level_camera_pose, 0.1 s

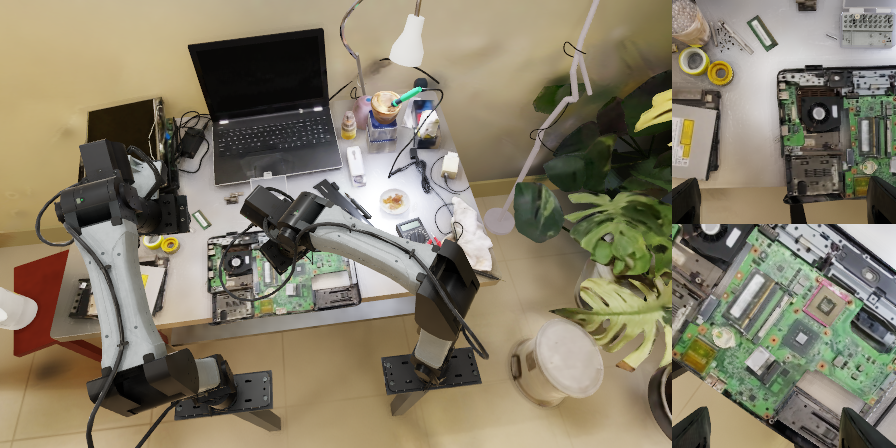R -122 779 394, -22 94 26, 73 -1 68, 59. L -340 658 404, -5 89 45, 99 0 11, 79. Camera 972, -2 86 51, 100 2 0
R470695349478594526573499568059 L415664351495589545599500511079

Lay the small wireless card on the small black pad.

R470688353485593534591500541060 L415664351495589545599500511078
